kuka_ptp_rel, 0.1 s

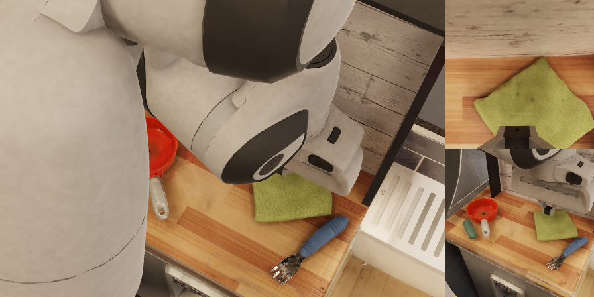R joints 5 18 -3 -159 19 176 27, 359 -22 49, -1 0 -100, 0 -100 0, 0. Camera -13 -144 875, 39 22 -90, 49 -87 0

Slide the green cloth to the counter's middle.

PTP_REL {A1 -0.85, A2 1.24, A3 0.76, A4 0.43, A5 -0.20, A6 0.89, A7 0.06}
